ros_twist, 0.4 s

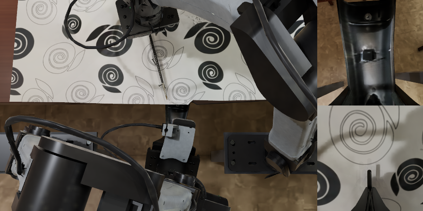R 250 25 29, 6 2 -100, 25 -97 -1, 3. L 24 -27 -59, 60 -7 -79, -14 -99 -2, 38. Camera -14 -1 725, 15 1 -99, 0 -100 -1

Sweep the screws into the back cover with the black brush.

right_twist: {linear: {x: -0.036, y: -0.101, z: 0.008}, angular: {x: 0.00, y: 0.00, z: -1.29}}
right_gripper: {position: 0.000}
left_twist: {linear: {x: 0.000, y: 0.000, z: 0.000}, angular: {x: 0.00, y: 0.00, z: 0.00}}
left_gripper: {position: 0.000}
